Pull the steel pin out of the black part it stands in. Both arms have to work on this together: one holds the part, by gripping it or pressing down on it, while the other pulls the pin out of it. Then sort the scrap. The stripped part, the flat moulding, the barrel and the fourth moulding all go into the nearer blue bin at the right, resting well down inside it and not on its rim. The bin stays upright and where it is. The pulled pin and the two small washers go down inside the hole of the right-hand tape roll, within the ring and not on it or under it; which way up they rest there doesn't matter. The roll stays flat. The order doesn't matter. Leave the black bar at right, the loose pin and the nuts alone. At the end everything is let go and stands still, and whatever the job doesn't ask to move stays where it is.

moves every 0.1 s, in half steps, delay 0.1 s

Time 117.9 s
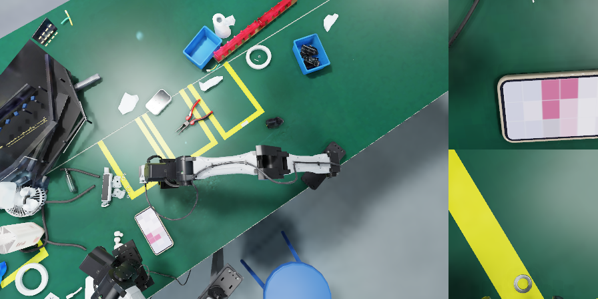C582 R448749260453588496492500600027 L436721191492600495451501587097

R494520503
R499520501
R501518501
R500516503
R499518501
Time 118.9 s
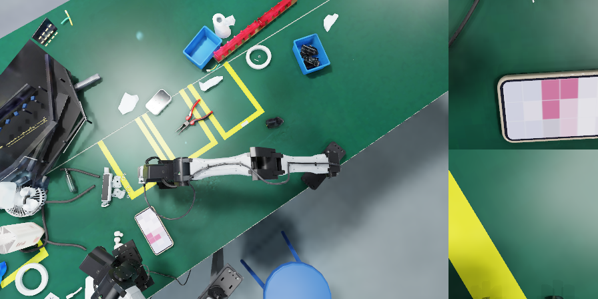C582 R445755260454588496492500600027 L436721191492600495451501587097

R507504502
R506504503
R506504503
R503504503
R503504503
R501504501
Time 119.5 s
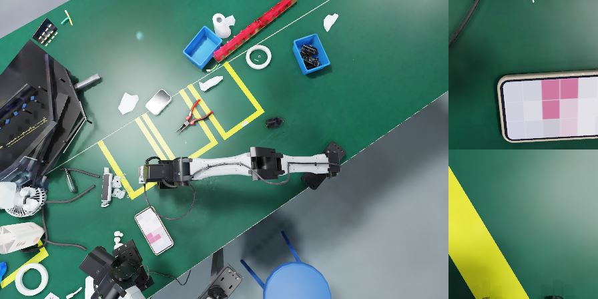C582 R446755260454589496492500600027 L436721191492600495451501587097

R503504503
R501504501
R501504501
R501504501
R501504501
R501504501
R501504501
R501504501
R503504500
R503504500
R503504500
R503504500
R503504500
R503504500
R503504500
R503504500
R503504500501500499473
R503504500501500499473
R503504503501502499493
R503504503501502499493
R503504503501502499493
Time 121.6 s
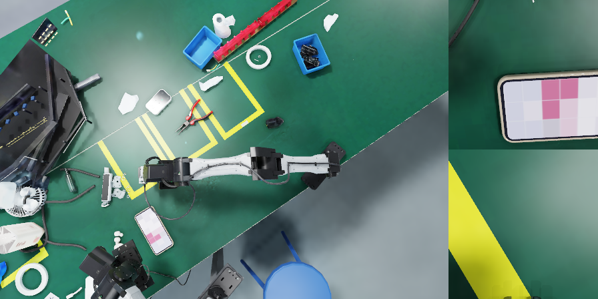C582 R446755260454589496492501600009 L436721191492600495451501587097

R503504503
R501504504
R501504504
R503504503
R503504503
R503504503
R503504503
R501504504
R501466504501500504493
R501430504501500510493
R513396520502502511493
R515364537504502516493
R522364553504500513493
R524374573505500512493
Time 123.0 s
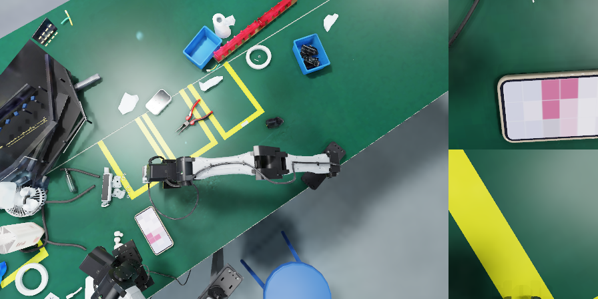C582 R451752261458591497492500600009 L436721191492600495451501587097

R528402583505498506493
R535426579504496502493
R538434574504494502493
R537430569504494502493
R533422568504494504493
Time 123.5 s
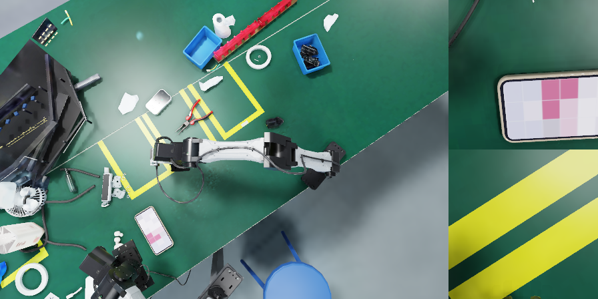C582 R461748278466594501493496600009 L436721191492600495451501587097

R531420569503496506493
R533424568501496507493
R534428569500496506493
R537430569500496506493
R533430568500496506493
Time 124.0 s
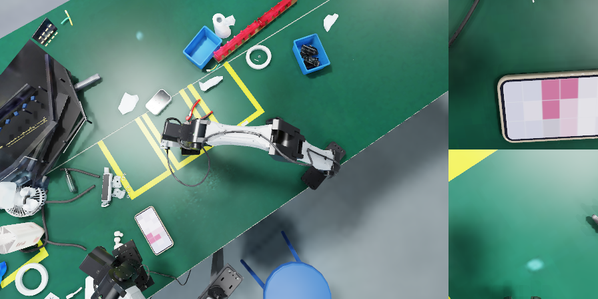C582 R472747292475597503493495600009 L436721191492600495451501587097

R533430568498496507493
R533432568500496508493
R535432568500496508493
R535434568500498508493
R534434569498498510493
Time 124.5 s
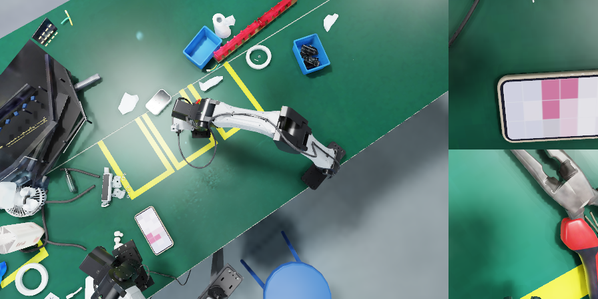C582 R483747307483599502494497600009 L436721191492600495451501587097

R533436568498498510493
R534438569498498510493
R535438568498498510493
R535438568500498511493
R534436569500500511493
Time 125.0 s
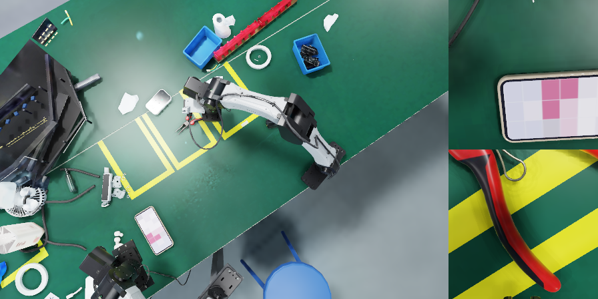C582 R494747321489599499497500600009 L436721191492600495451501587097

R535436571501500513493
R531436572501500513493
R528436575502500514493
R527436576504500516493
R522440577503500519493
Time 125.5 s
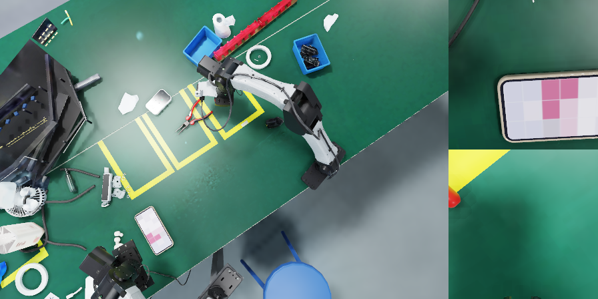C582 R506746334493600496501504600009 L436721191492600495451501587097

R527444579505500517493
R528448580504500516493
R528454578505500514493
R527462579506500516493
R531472578507498513493
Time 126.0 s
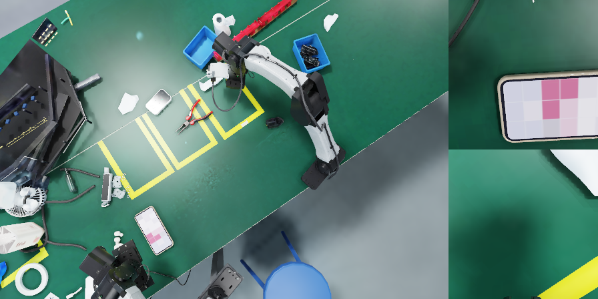C582 R516742349491600497504503600009 L436721191492600495451501587097

R532474576507498513493
R535472579509498513493
R535468579511498515493
R534468578511498515493
R534468581512500513493
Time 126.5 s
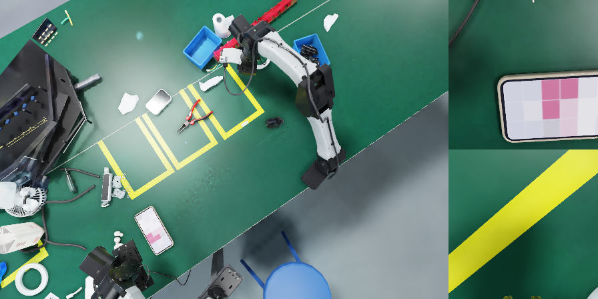C582 R527742363490599500507501600009 L436721191492600495451501587097

R535470582512504513493
R535470579512506513493
R536480578511508512493
R536490578509510510493
R531496572507510510493
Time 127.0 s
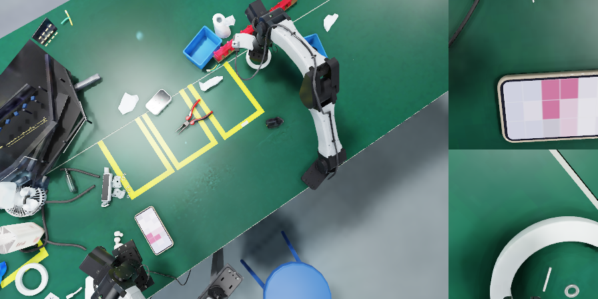C582 R537743378488599505513497599009 L436721191492600495451501587097

R516514550502506509493
R503528533500504506493
R489522521500500506493
R485510519501500507493
R485496522505500509493
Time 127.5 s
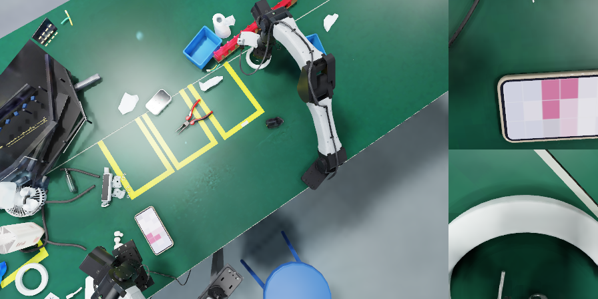C582 R542754383490600501517501599009 L436721191492600495451501587097

R485488522505500509493
R485482522507500510493
R485482519507500510493
R488480516505500509514
R488480516505500509511
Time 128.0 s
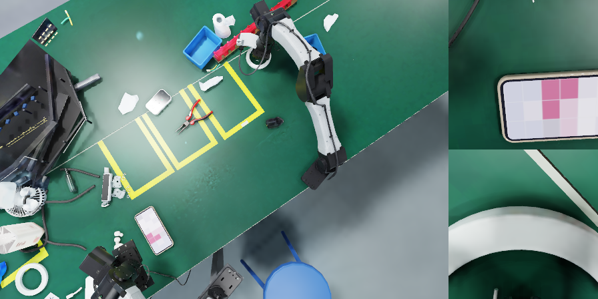C582 R542756383490600500517501599010 L436721191492600495451501587097

R488480516505500509507
R488482516505500509500
R491482514505500509500
R494484511504500507500
R497476508505500506500
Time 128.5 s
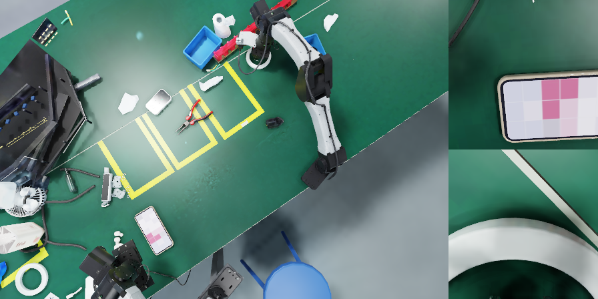C582 R540755384488599501517501599019 L436721191492600495451501587097

R498468507507500505500
R498428504514498506500
R497386503519498509500
R499344501526500514500
R499322501531500515500
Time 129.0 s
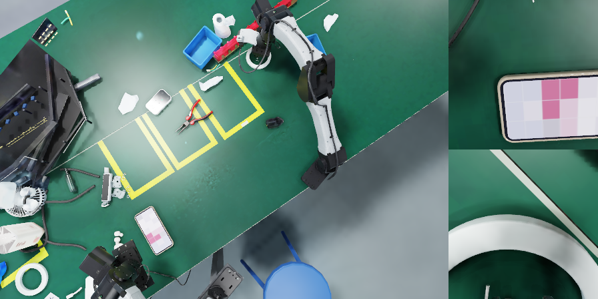C582 R540749386485599505517497599019 L436721191492600495451501587097

R500326497531500515540
R505342493529500514540
R505394490518500508540
R506436489511500503540
R506468489504500502529
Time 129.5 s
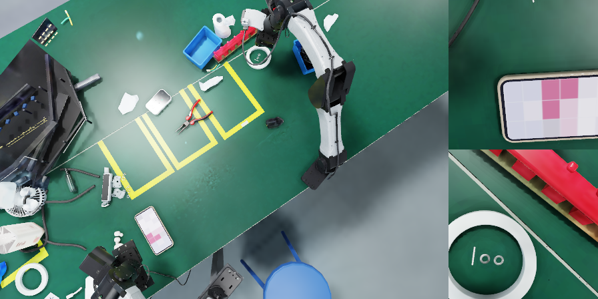C582 R539722387476594523518481597079 L436721191492600495451501587097

R506476492503500500509
R506476492
R506476492
R505476493
R505480493
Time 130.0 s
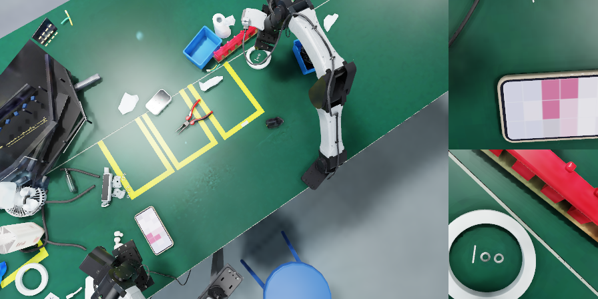C582 R539721387476594523518481597097 L436721191492600495451501587097

R503490494
R503500497
R501506499
R500506500
R501506501
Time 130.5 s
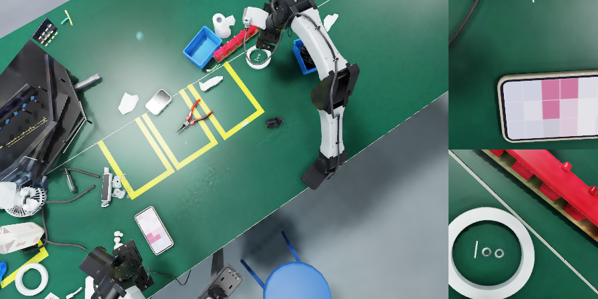C582 R540718386475594524518480596097 L436721191492600495451501587097

R501506501
R501506501
R500504503
R500504503
R500504503
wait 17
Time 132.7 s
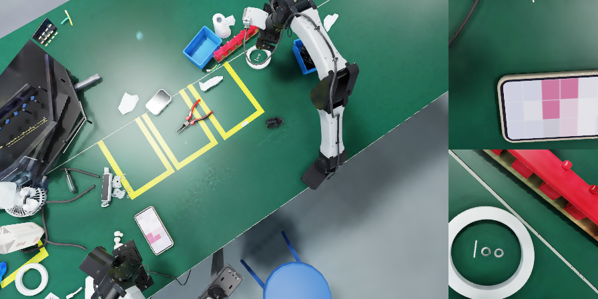C582 R540719386476594524518480596097 L436721191492600495451501587097

done
